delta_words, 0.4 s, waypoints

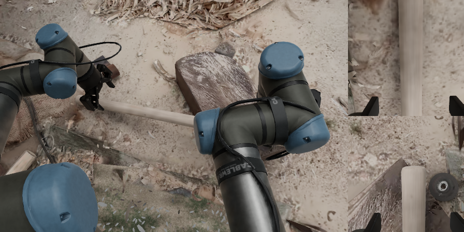R 268 723 265, 26 96 -8, -32 0 -95, 87. L -232 875 432, 26 96 -9, 31 0 95, 88. Camera 1001, 0 92 38, 100 0 0

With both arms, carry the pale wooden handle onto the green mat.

R right 3 down 12 near 1 close 9 L right 2 down 11 near 1 close 9
